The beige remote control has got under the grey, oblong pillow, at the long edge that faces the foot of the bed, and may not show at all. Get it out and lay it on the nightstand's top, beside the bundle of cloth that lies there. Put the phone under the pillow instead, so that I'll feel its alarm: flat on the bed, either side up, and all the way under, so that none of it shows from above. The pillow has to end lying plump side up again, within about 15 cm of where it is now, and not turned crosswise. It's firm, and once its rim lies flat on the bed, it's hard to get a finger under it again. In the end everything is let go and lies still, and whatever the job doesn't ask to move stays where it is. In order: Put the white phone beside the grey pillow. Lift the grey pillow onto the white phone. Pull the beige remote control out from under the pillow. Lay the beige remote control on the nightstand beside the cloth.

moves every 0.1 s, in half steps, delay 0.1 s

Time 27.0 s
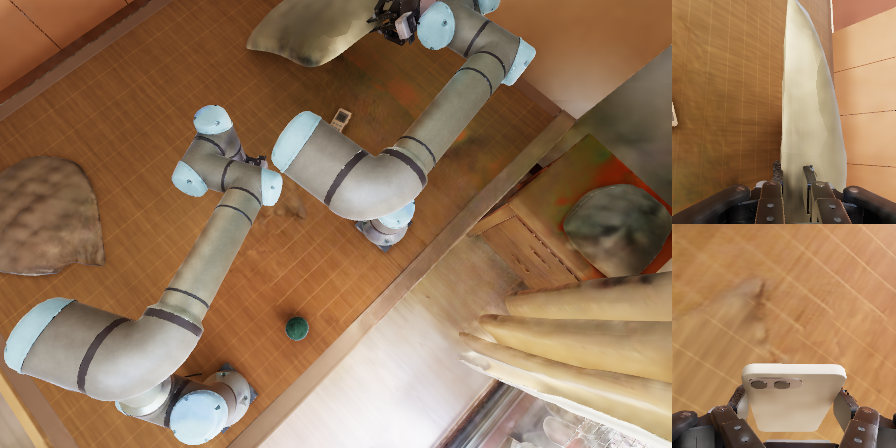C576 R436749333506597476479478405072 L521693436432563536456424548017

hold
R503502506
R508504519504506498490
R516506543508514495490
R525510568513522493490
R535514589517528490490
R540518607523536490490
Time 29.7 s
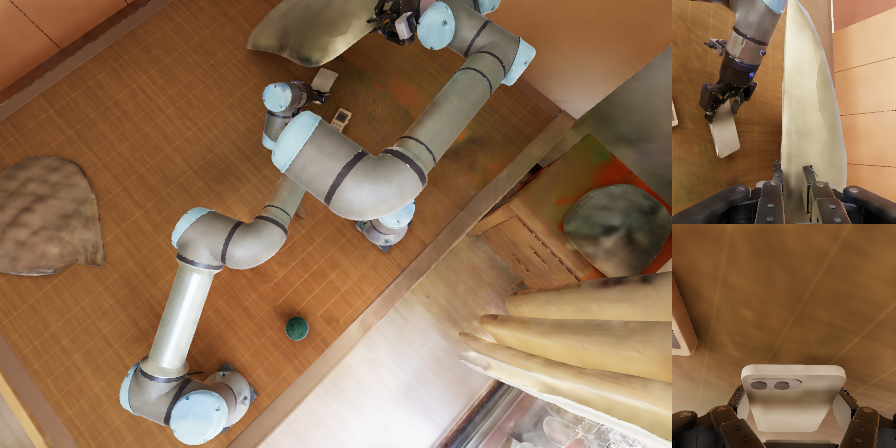C576 R485777444533573560410504544072 L521693436432563536456424548017

R511508511511508505490
R509504505
R504500502
R504498500
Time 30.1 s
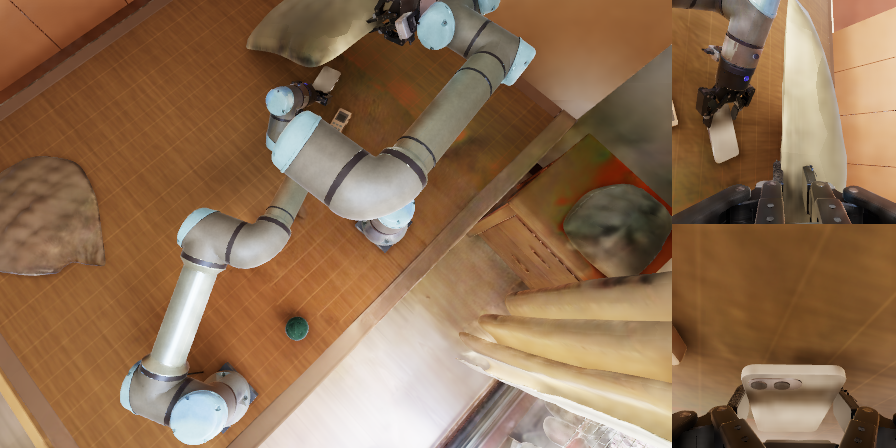C576 R486777446533571562412500547072 L521693436432563536456424548017

hold
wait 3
R505510508
R512530521
R517550530
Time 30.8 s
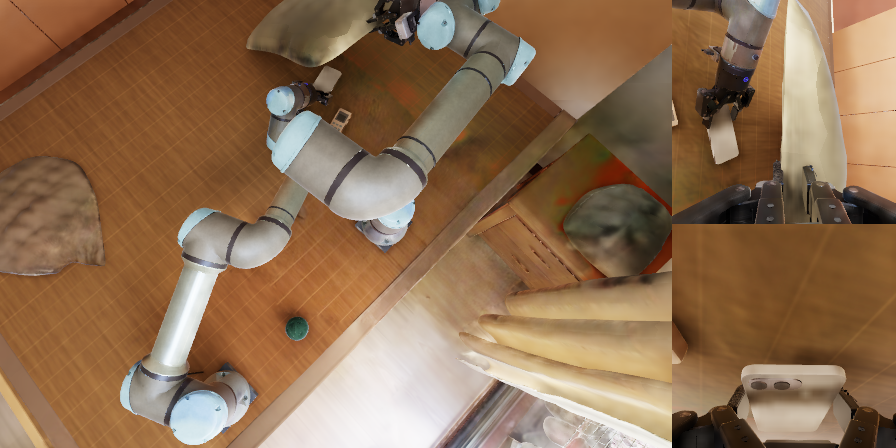C576 R487779447533571563412500547072 L521693436432563536456424548017

R512550523
R505530510
R500512502
hold
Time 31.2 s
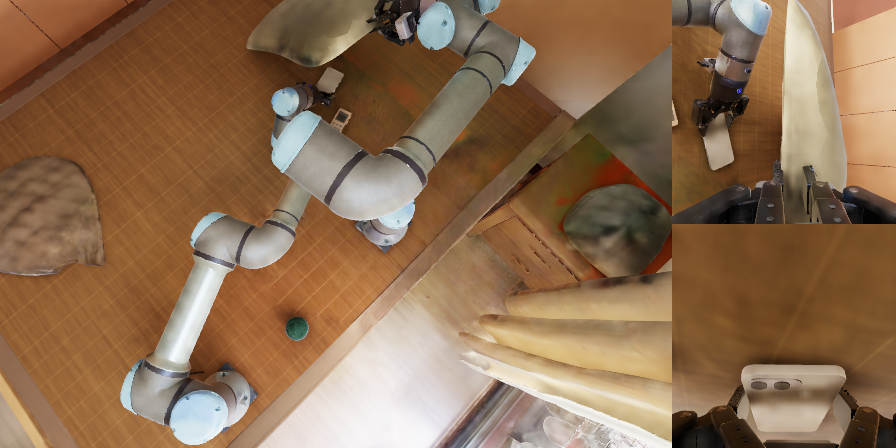C576 R489785450533571562412500547072 L521693436432563536456424548017

hold
hold
hold
R500500500498500500517
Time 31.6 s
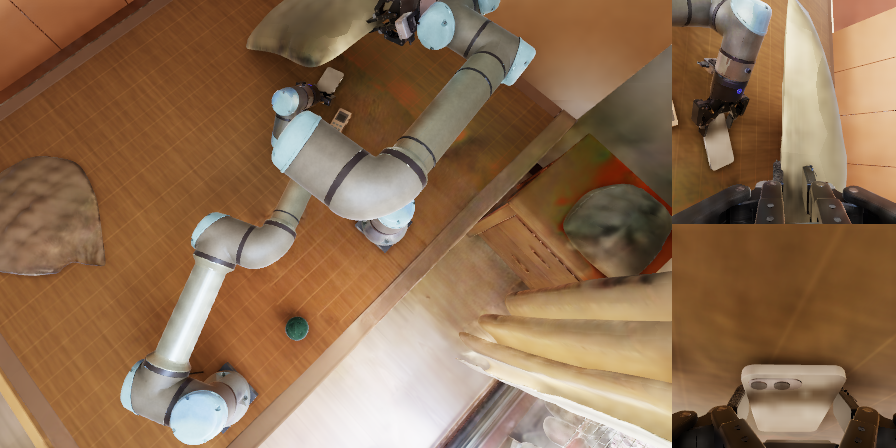C576 R489785450533571563412500547072 L521693436432563536456424548017

R500500500498500500517
R500500500500500500517
R500502498500500500510
hold
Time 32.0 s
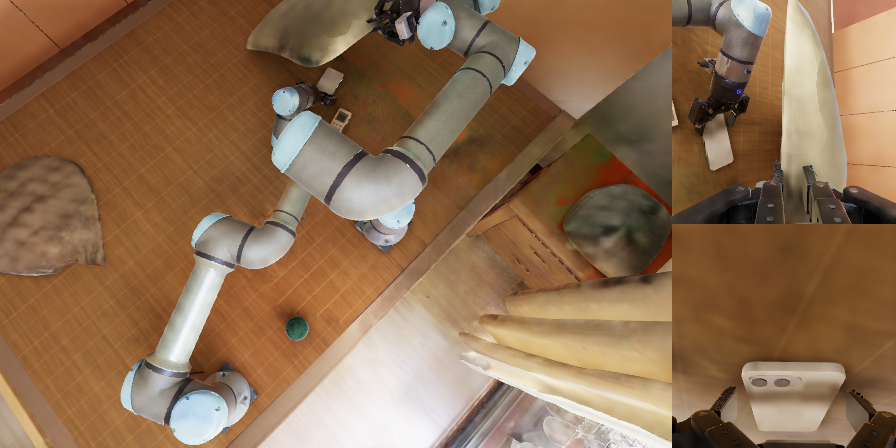C576 R489786450533571562412500547088 L521693436432563536456424548017

R500490502
R500496502
hold
R500508498
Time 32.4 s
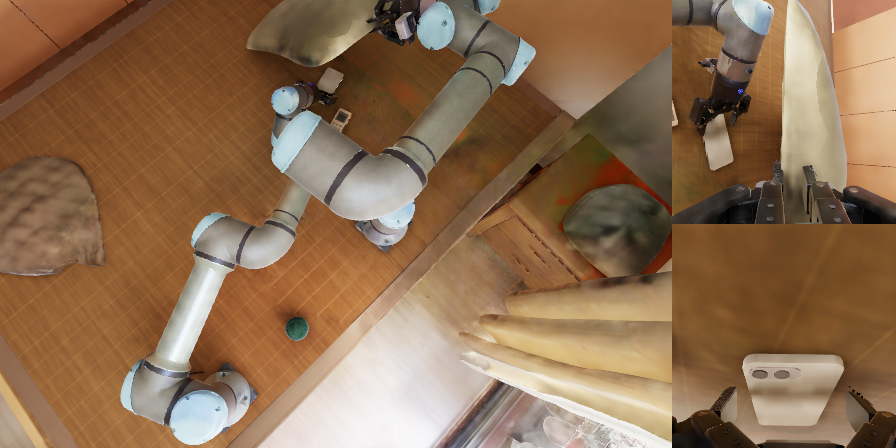C576 R489784450533571562412500547088 L521693436432563536456424548017

R500506498
hold
R500494502
R500494502
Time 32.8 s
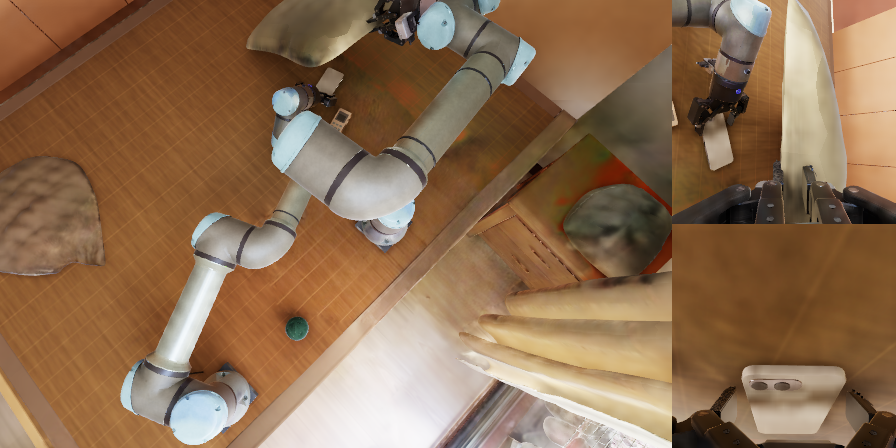C576 R489785450533571562412500547088 L521693436432563536456424548017

hold
R500504498
R500504498
hold
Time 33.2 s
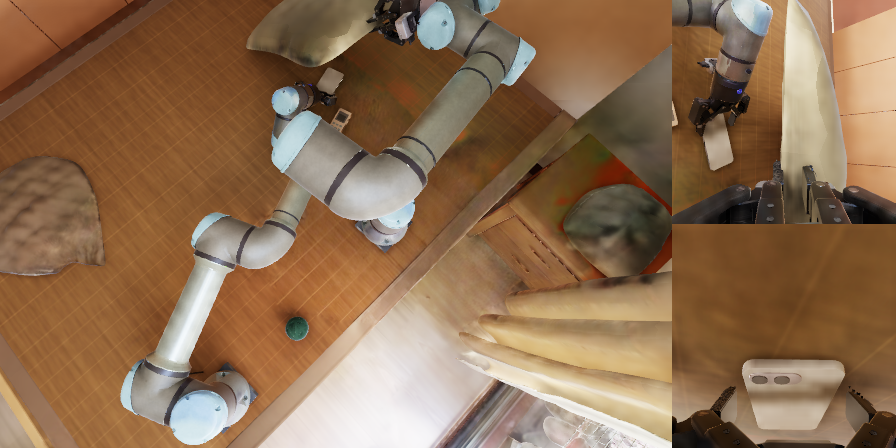C576 R489786450533571562412500547088 L521693436432563536456424548017

R500492502
R500496502
hold
hold
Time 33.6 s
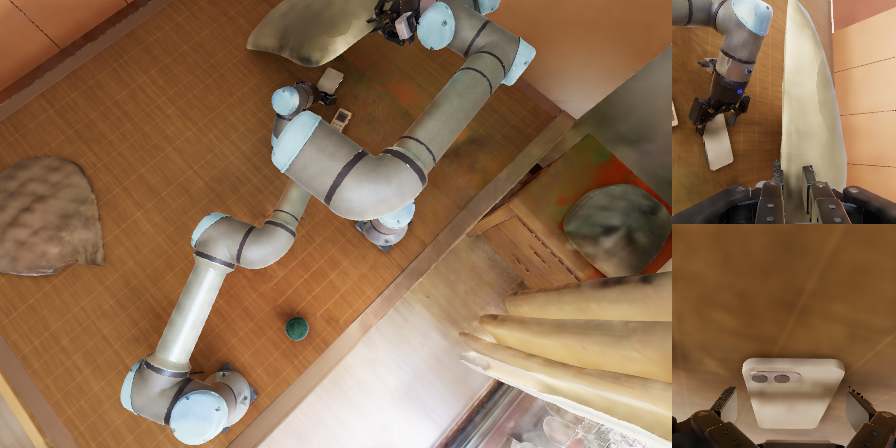C576 R489784450533571562412500547088 L521693436432563536456424548017

R500508498
R500506498
hold
hold
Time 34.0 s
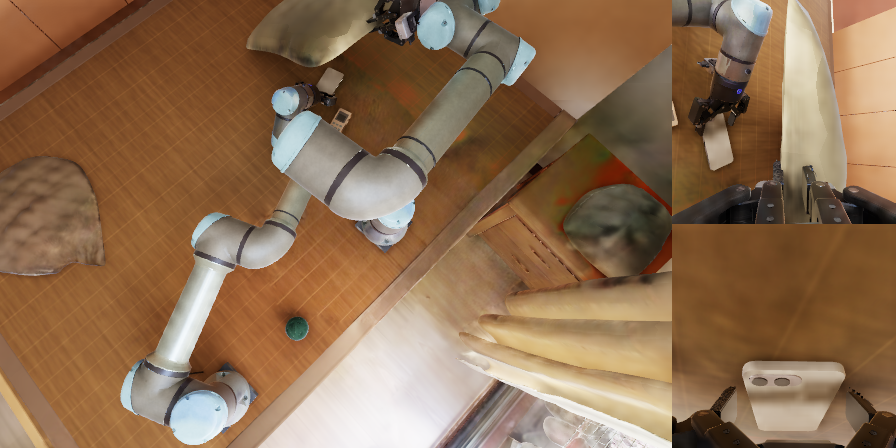C576 R489786450533571562412500547088 L521693436432563536456424548017

R500494502
R500494502
hold
R498506496
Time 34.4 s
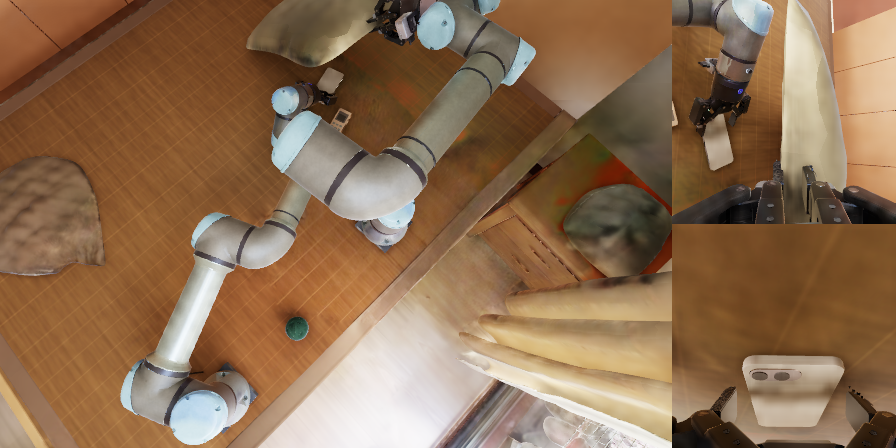C576 R489784450533571562412500547088 L521693436432563536456424548017

R495502494500502500500
R491492491502502498500
R487476485504504498500
R477476474506504497500
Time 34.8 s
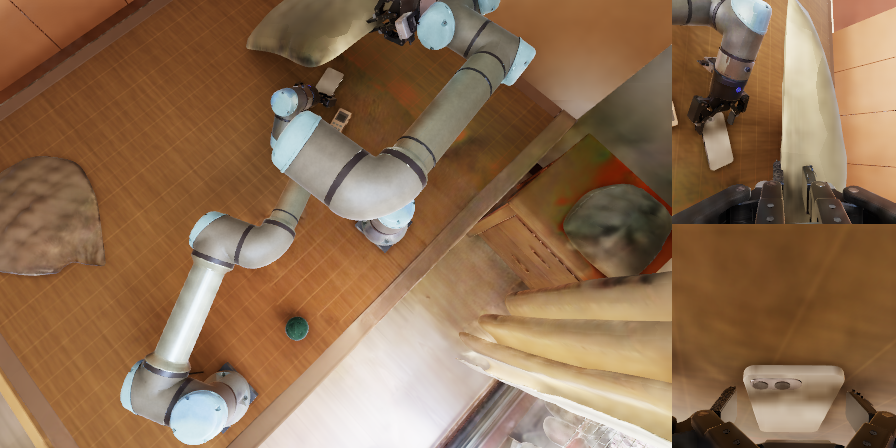C576 R488785448534571562412500548088 L521693436432563536456424548017

R474470462506506497500
R469468451506504495500
R466466441504504496500
R463470433506504497500
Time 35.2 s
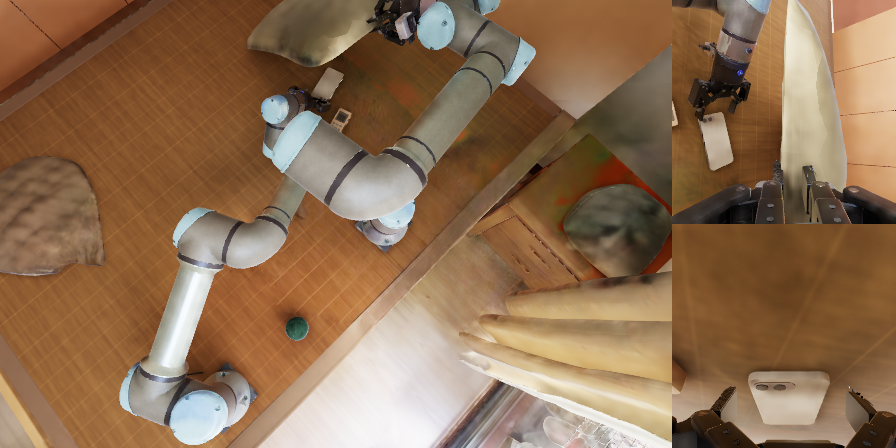C576 R483781440538568563414501551088 L521693436432563536456424548017

R463470431506504497500
R468472435506504497500
R475476446
R483482466
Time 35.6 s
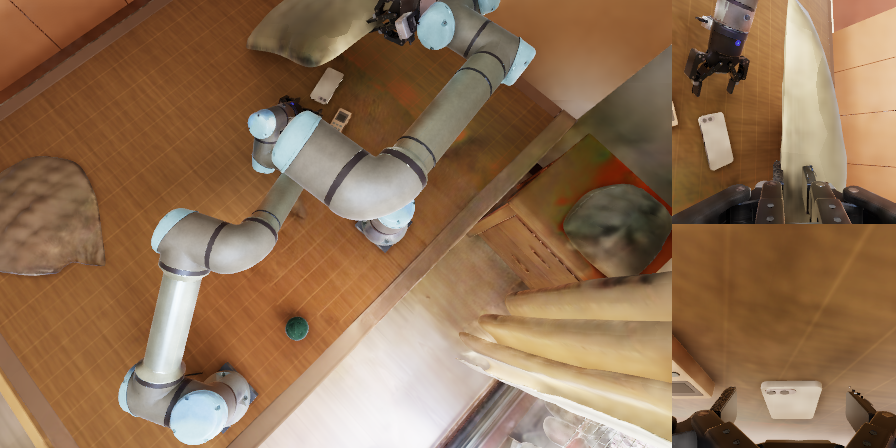C576 R477777428540566564415500553088 L521693436432563536456424548017

R490488485
R496492498
R500494502
R500494502
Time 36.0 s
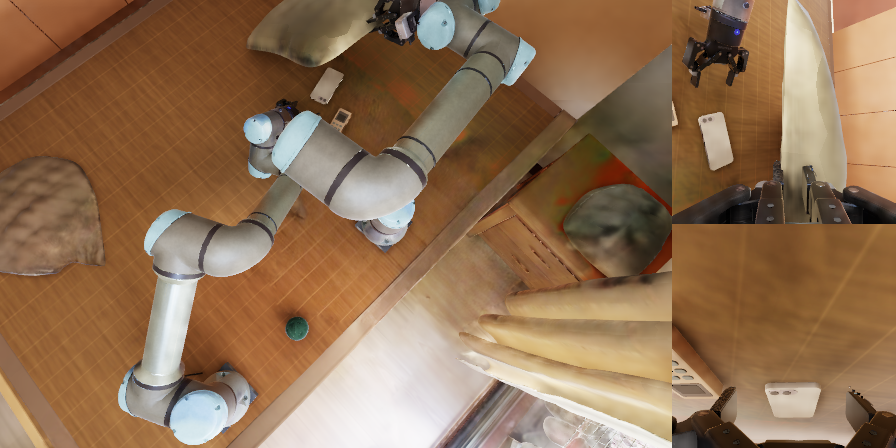C576 R476776426540566564415500553088 L521693436432563536456424548017

R500494502
R500494502
R500494502
R500496502
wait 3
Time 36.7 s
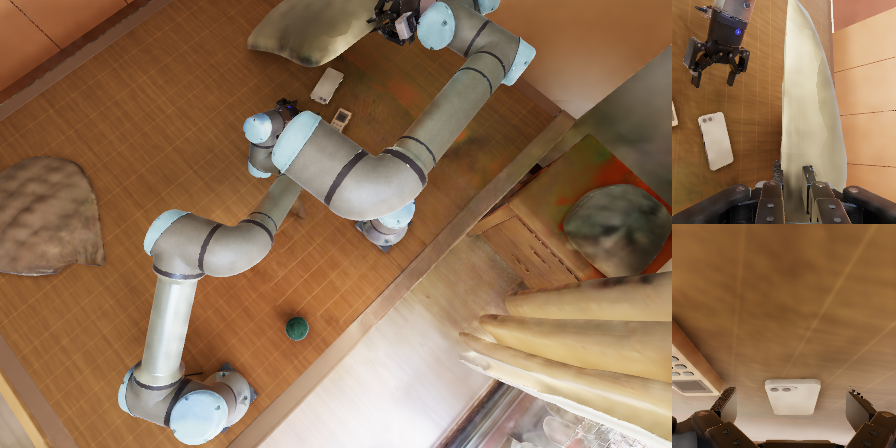C576 R476776426540566564415500553088 L521693436432563536456424548017

hold
L504506498
L513524493502500502490
L529550485505498506490
L540576476507496509490
L545590467509496511490
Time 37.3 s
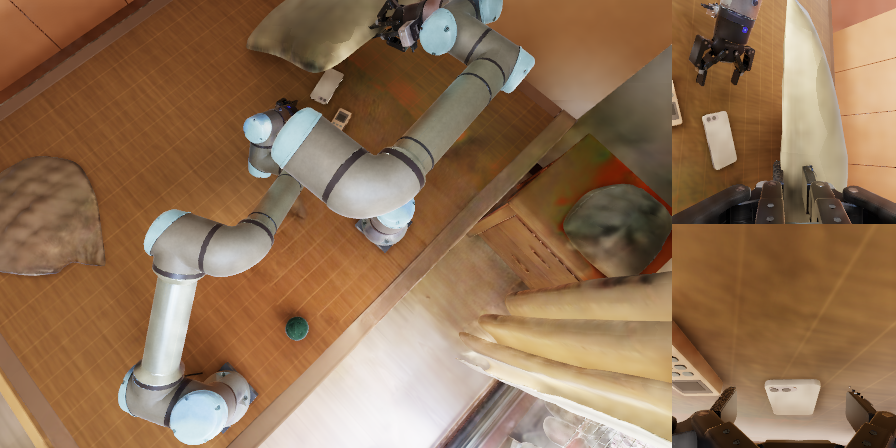C576 R476776426540566564415500553088 L525700434430561537457422546017

L544600460511498511490
L540600456513500513490
L534596455515500515490
L526586455517502514490
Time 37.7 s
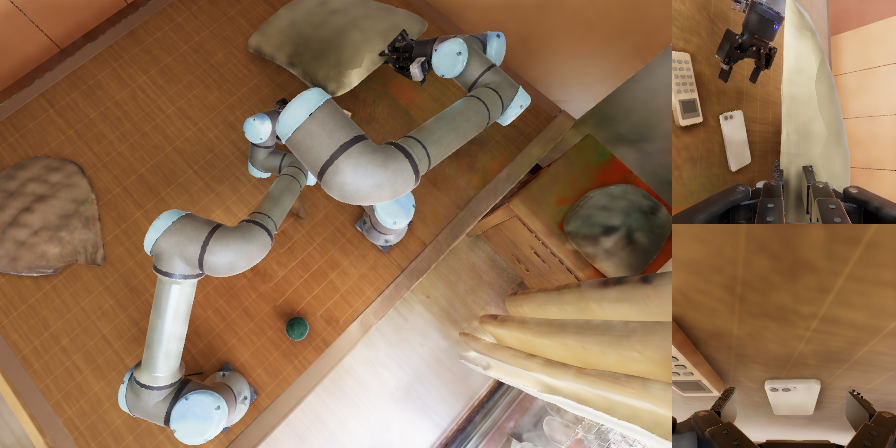C576 R476776426540566564415500553088 L532718426425552541463416539017

L518574460519502514490
L511558467519504510490
L506542475515504509490
L500526484511504505490
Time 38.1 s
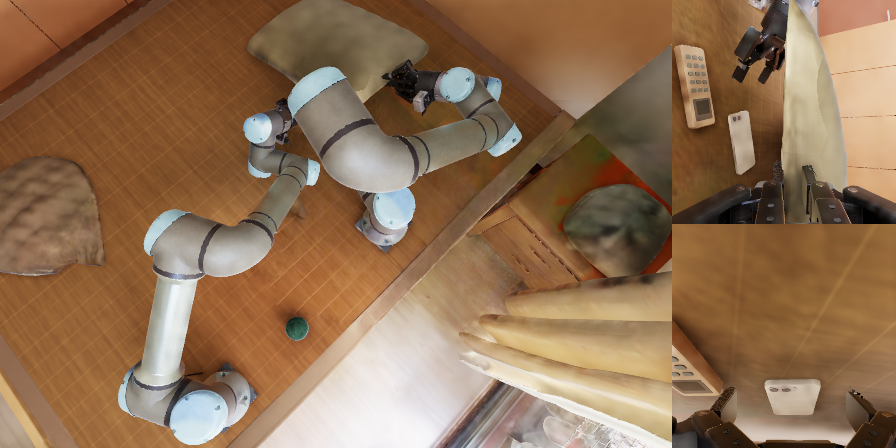C576 R476776426540566564415500553088 L535730420422541547470409530016

L499512494504502504490
hold
hold
hold
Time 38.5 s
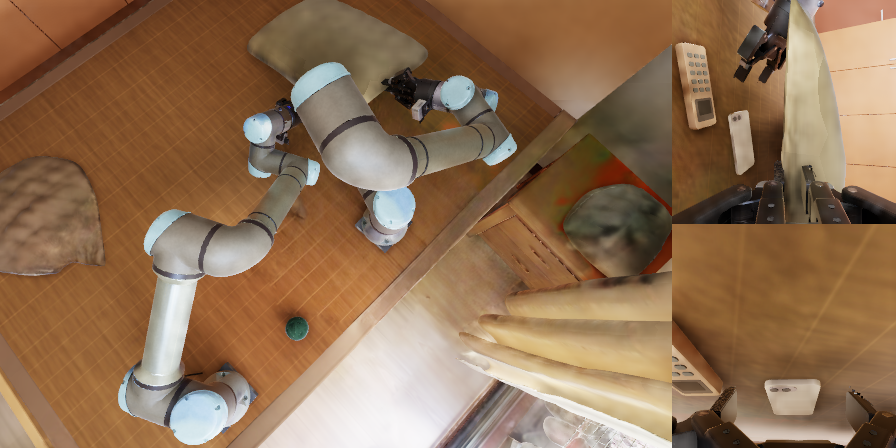C576 R476776426540566564415500553088 L535731419422539549472408528015

hold
R511502489
R540508458500498500500
R575512420500494500500
R594508392500490500500
R582504392500490500500
R554500418502492500500
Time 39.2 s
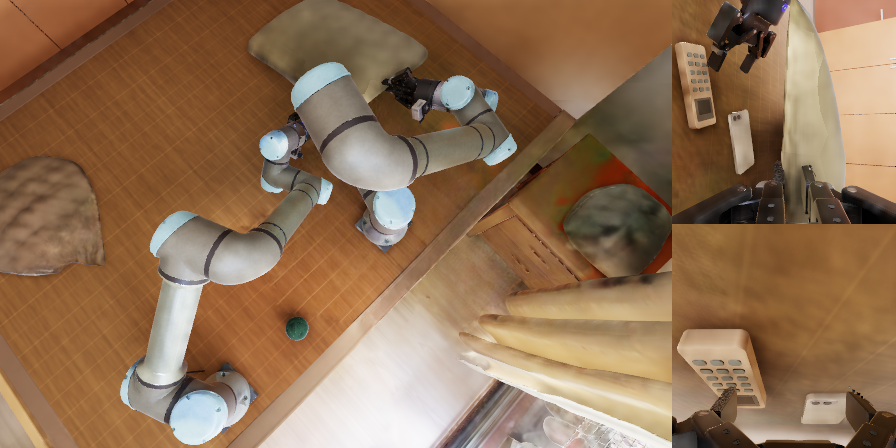C576 R490778409537566565413500549088 L535731419422539549472408528015

R526496459
R509496489
R502496500
hold
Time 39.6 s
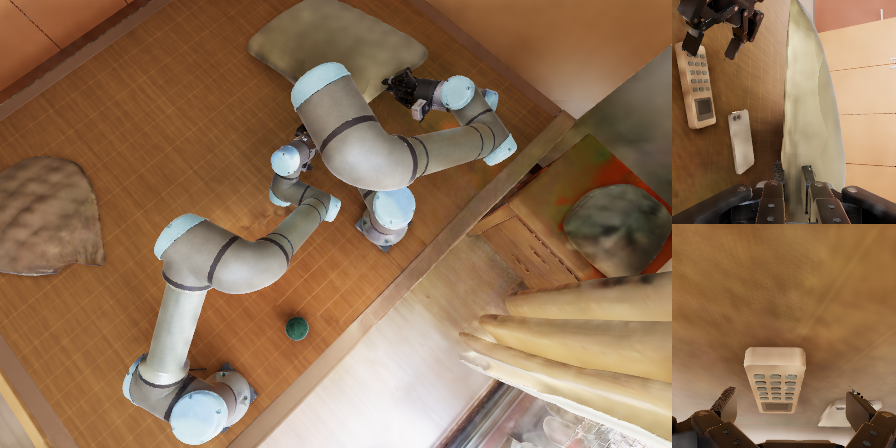C576 R493778404536565567412500547088 L535731419422539549472408528015

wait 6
R508514499
R520540500
R524552500
R514540499
R504516500
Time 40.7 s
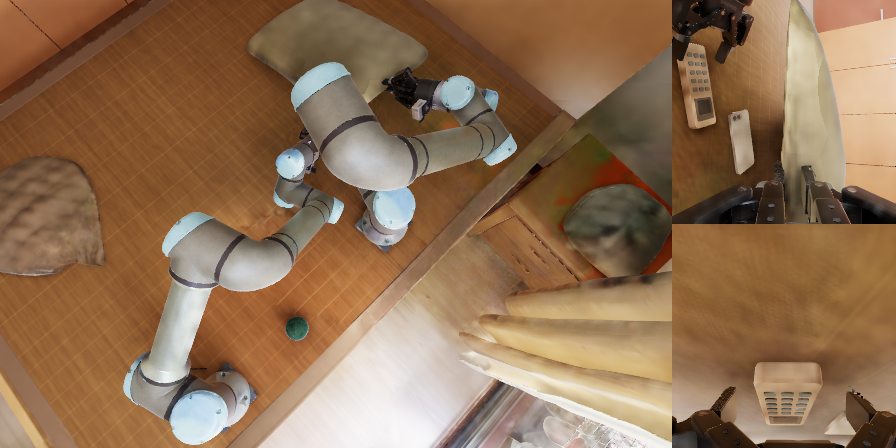C576 R496784404536565567412500547088 L535731419422539549472408528015

R500506500
R500506500
R500506498
R500506498
R500506500
R498504500
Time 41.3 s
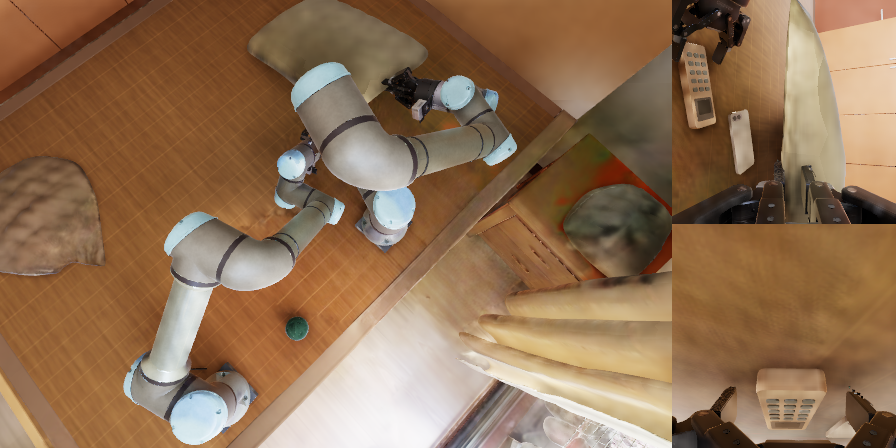C576 R496784404536565567412500547088 L535731419422539549472408528015

hold
hold
hold
R500498500500500500460
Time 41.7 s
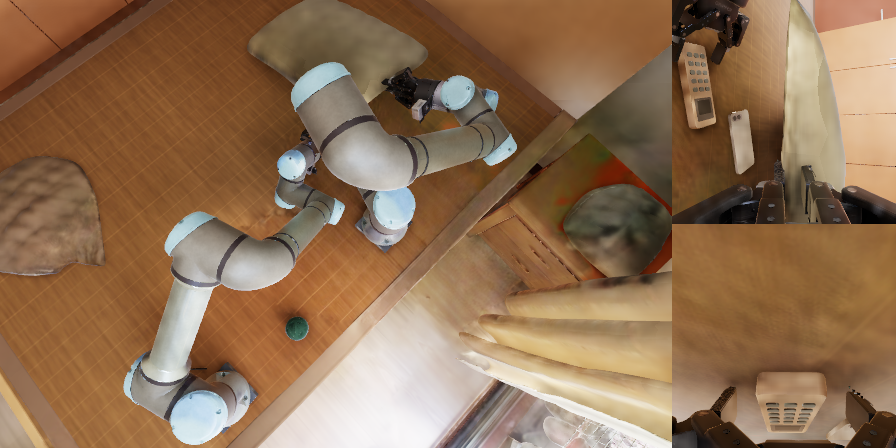C576 R496785404536565567412500547088 L535731419422539549472408528015

R500498500500500500460
R500498500500500500460
R500498500500500500460
R500498500500500500460
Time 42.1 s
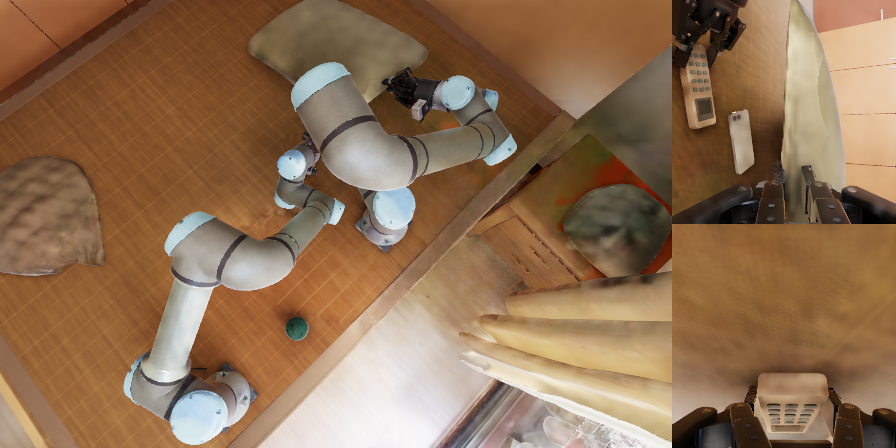C576 R496785404536566567412500547051 L535731419422539549472408528015

R500498500500500500460
R500498500500500500460
R500500500500500500460
hold
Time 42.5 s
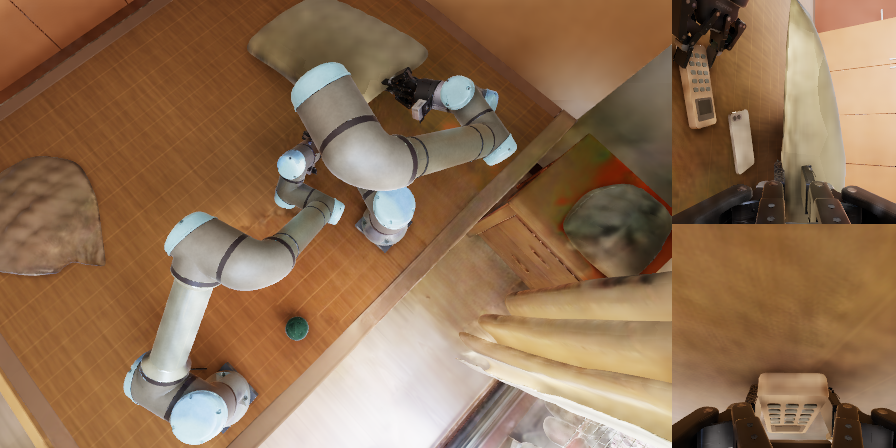C576 R496784404536566567412500547051 L535731419422539549472408528015

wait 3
R500488500
R500476500
R500466500
R500466500
R500476500
R500488500
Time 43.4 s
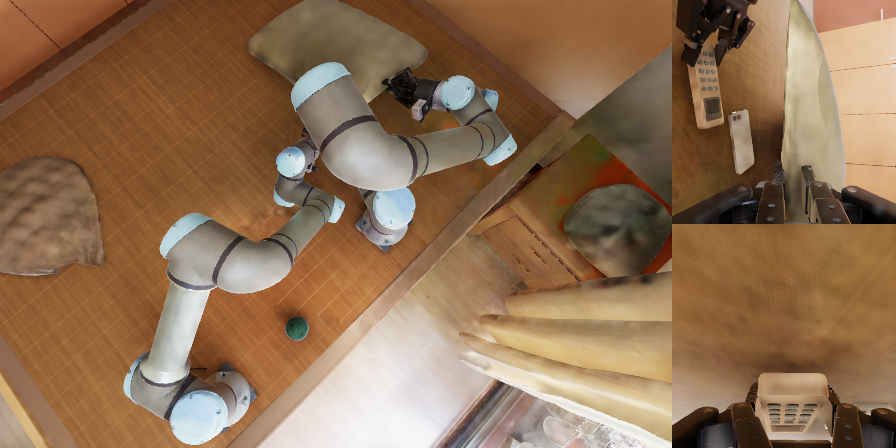C576 R496779404536566567412500547051 L535731419422539549472408528015

hold
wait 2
R489494495
R464480481500494500490
R430460459500490500490
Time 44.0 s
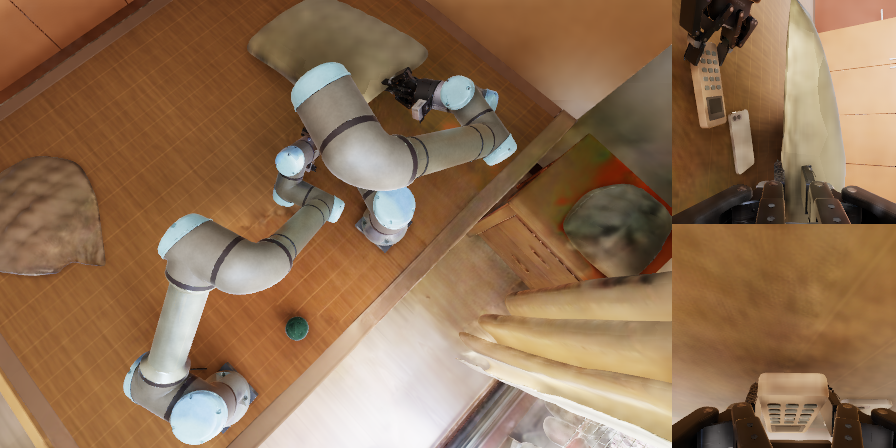C576 R494778403535566567412500547051 L535731419422539549472408528015

R397444436500484500490
R377438417500482500490
R372440406500480500490
R380446407500480500490
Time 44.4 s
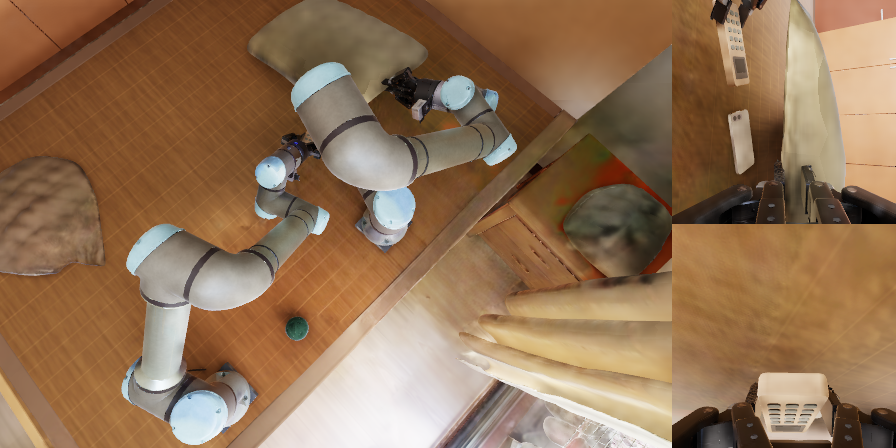C576 R474768389528566570407500537051 L535731419422539549472408528015

R402458417500484500490
R434472444502490500490
R469488475
R491496495
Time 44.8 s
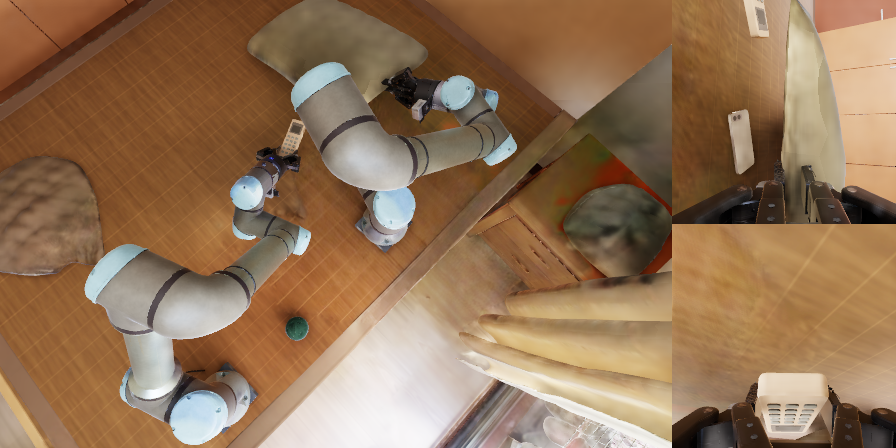C576 R460762378523566572405500530051 L535731419422539549472408528015

hold
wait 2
L504510498
L514542495502500498490
L523586488502502496490
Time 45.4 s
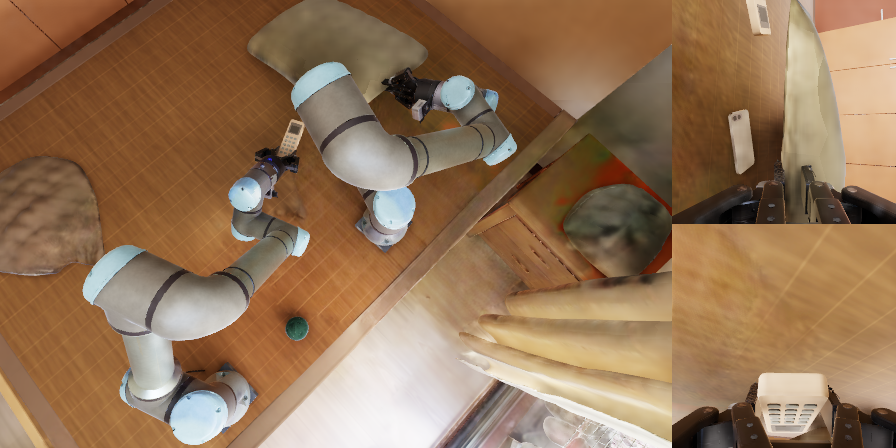C576 R460762378523565572405500530051 L535733419422539549471408528015

L526624479503502494490
L519642470503502492490
L508644463503502492490
L494634458503502492490
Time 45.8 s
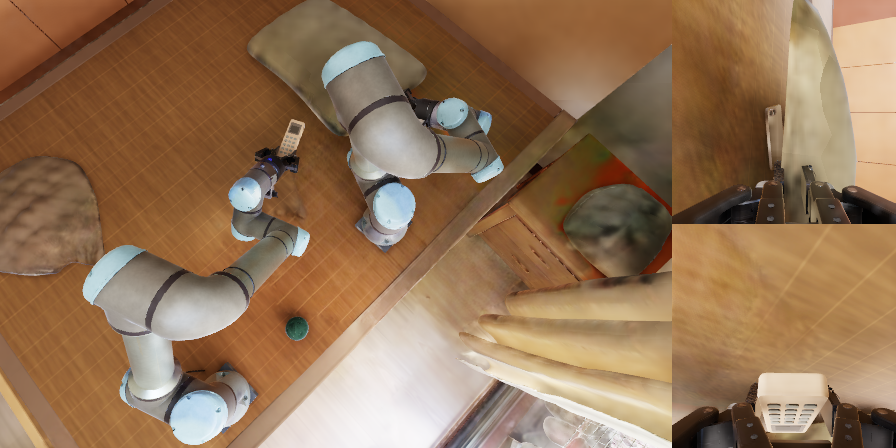C576 R460762378523565572405500530051 L539757414425542551467409527017

L484612459503502494482
L481584466503502494481
L486552479502502496481
L493524491
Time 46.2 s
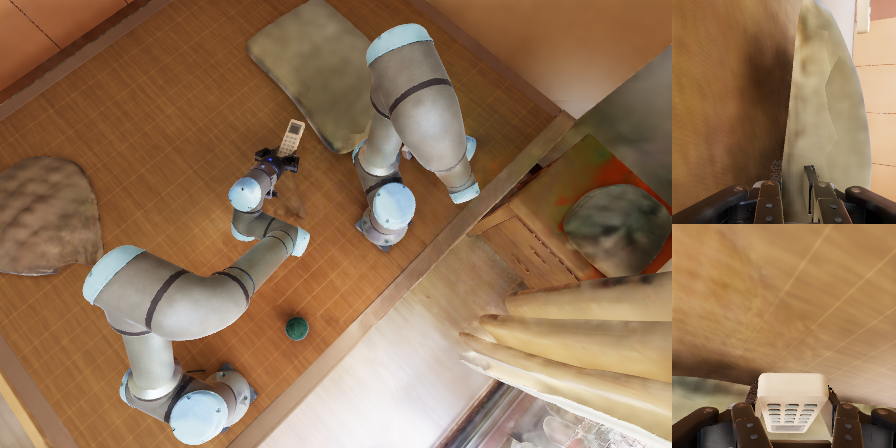C576 R460762378523565572405500530051 L536773408427544553464410526020

L498506498
hold
hold
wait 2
L500500498500500500540
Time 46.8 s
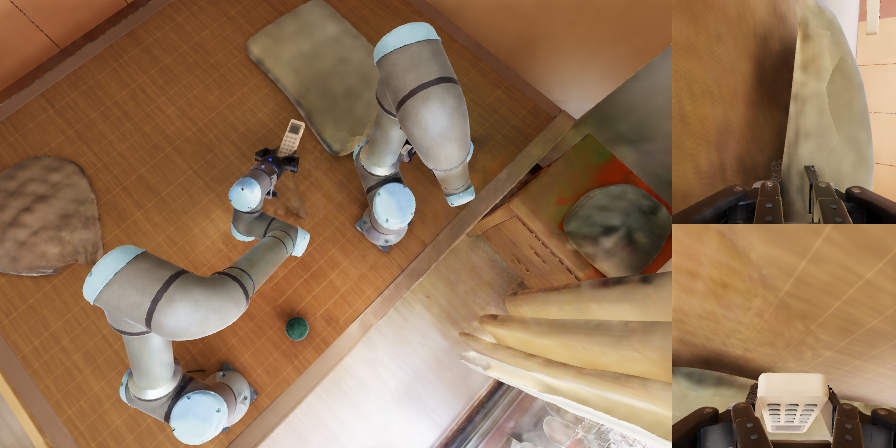C576 R460762378523565572405500530051 L536774408427544553464410525020

L500500498500500500540
L500500498500500500540
L498500500500500502540
L500500500500500502540
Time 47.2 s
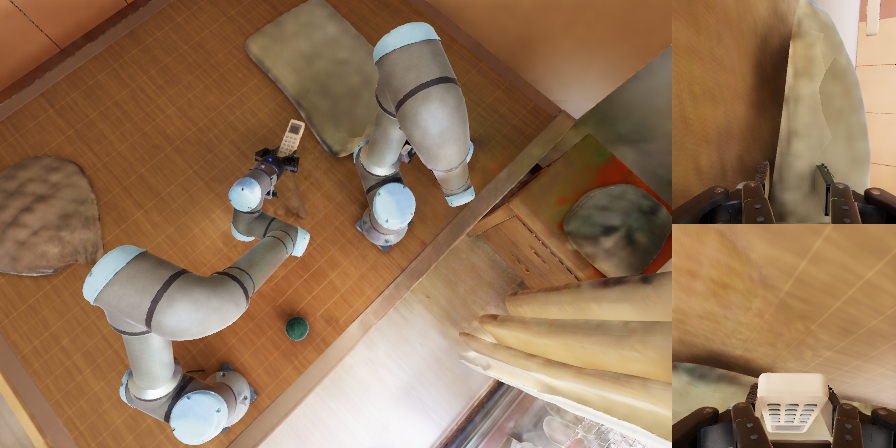C576 R460762378523565572405500530051 L536774408427544553464410525053

L500500500500500500534
L502500502500500500522
L500500500500500500509
hold
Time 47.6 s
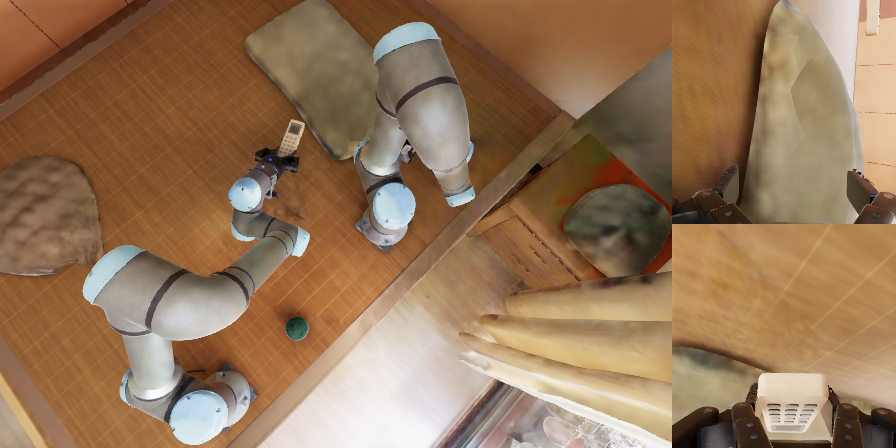C576 R460762378523565572405500530051 L536774408427543553465410525087

hold
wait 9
L523498488
L565490462
L582484450
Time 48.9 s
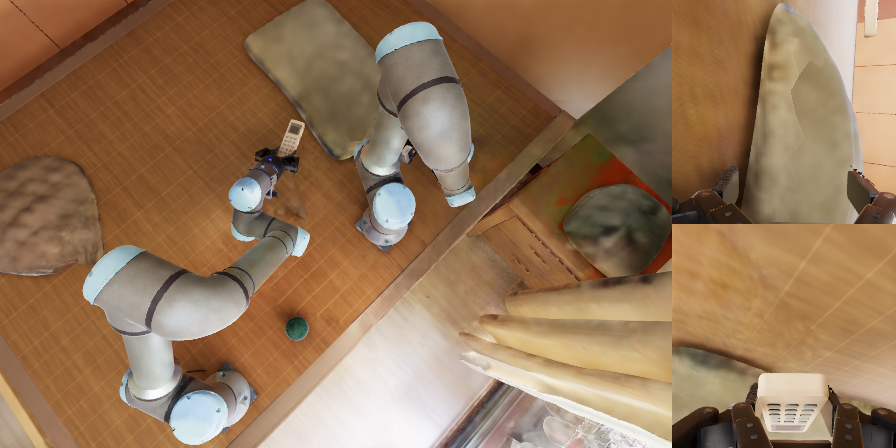C576 R460762378523565572405500530051 L540774405427543553465410525087

L555488465
L517496488
hold
hold
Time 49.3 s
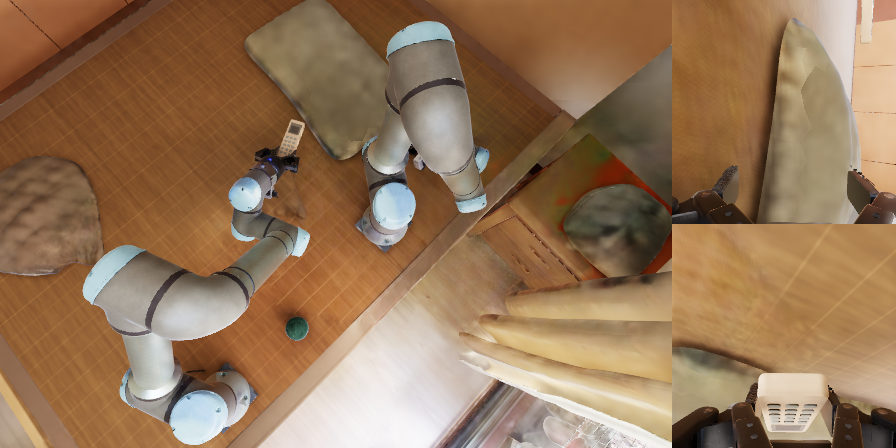C576 R460762378523565572405500530051 L546772401427543553465410525087

hold
L498500498500494496500
L489502491499482488500
L476504480500464476500
L469504471501446464500
L467500467502430454500
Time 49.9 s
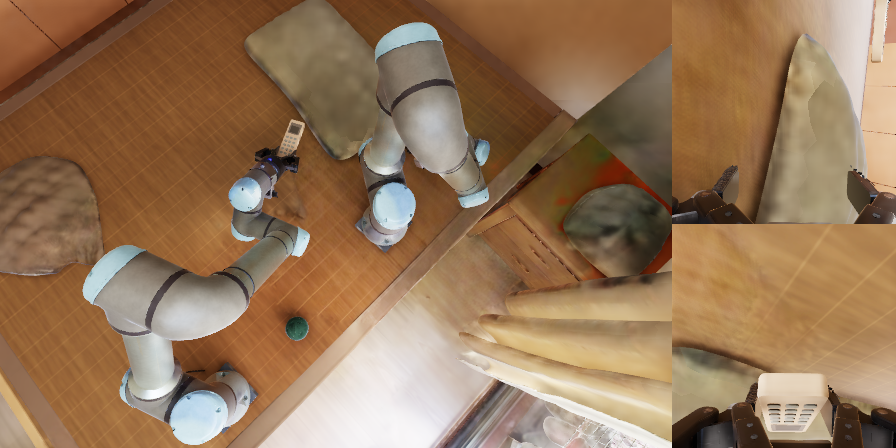C576 R460762378523565572405500530051 L543773398424553539450415518087

L472492464503418445500
L481482468506410441500
L490470475510408439500
L497456488512408439500
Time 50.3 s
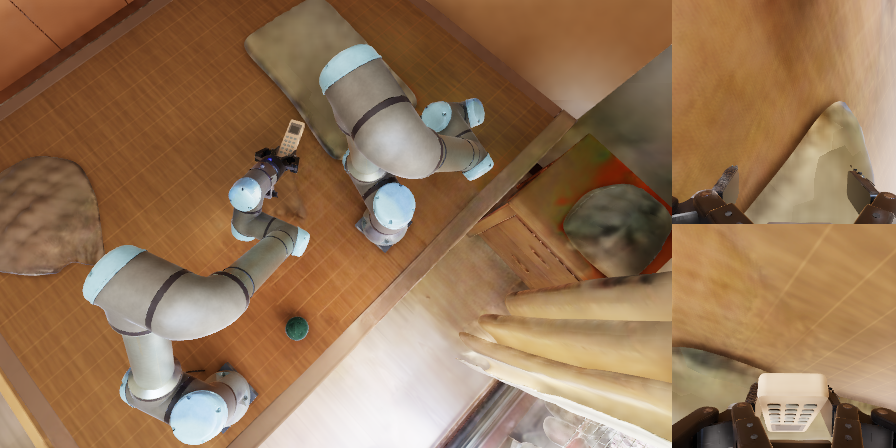C576 R460762378523565572405500530051 L539770392437578502424439480087

L500440498514412438500
L501430508516418442500
L497426512519428450500
L494430517518442458500
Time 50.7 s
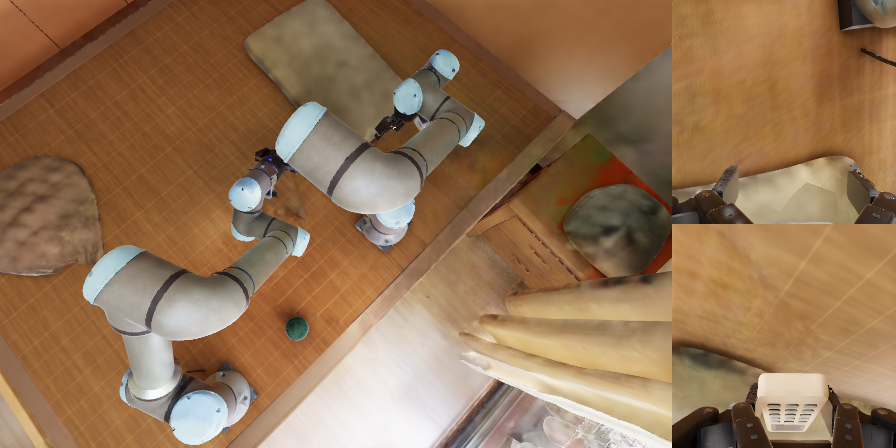C576 R460762378523565572405500530051 L539759393473595486429471435087

L493440515513456469500
L495460511508474481500
L498480504503488492500
L500494500
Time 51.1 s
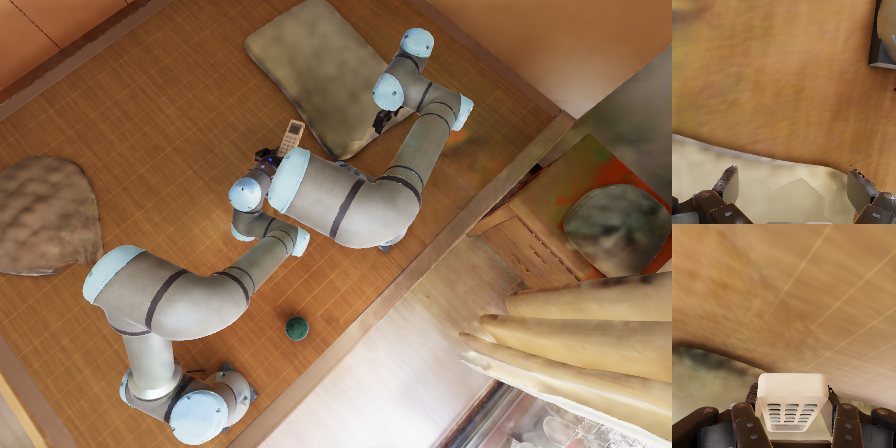C576 R460762378523565572405500530051 L538751395489599489441485421087

hold
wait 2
L494500503502494500500
L479500510502478500500
L454502521504456500500
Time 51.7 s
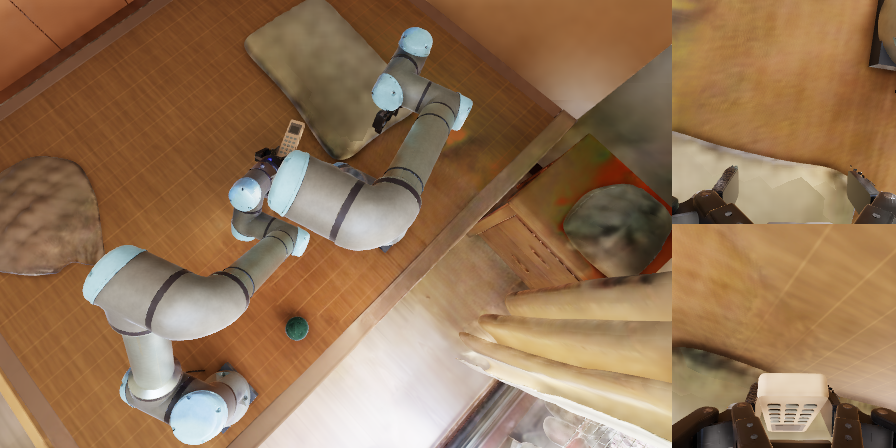C576 R460762378523565572405500530051 L537750395490599489444486418087

L426504527506432501500
L401506532510414501500
L378506530510398501500
L357508522510388501500
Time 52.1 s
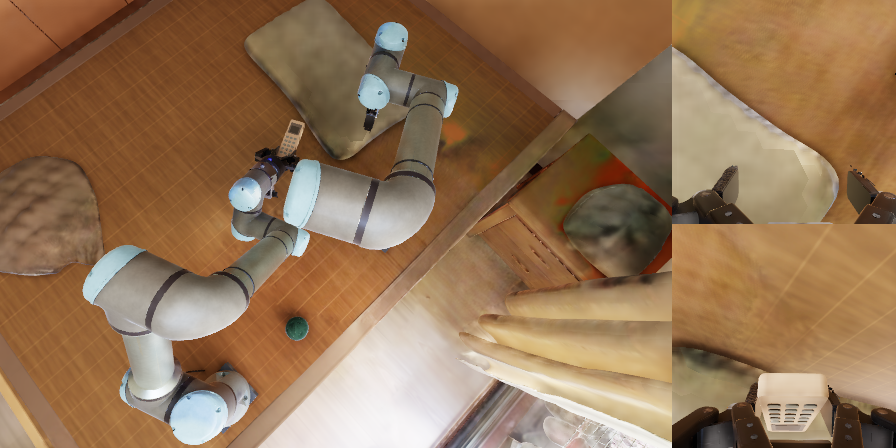C576 R460762378523565572405500530051 L521751400495599490490490401087

L344508509510382501500
L333512494510380503500
L331512480510384501500
L336514466508390501500
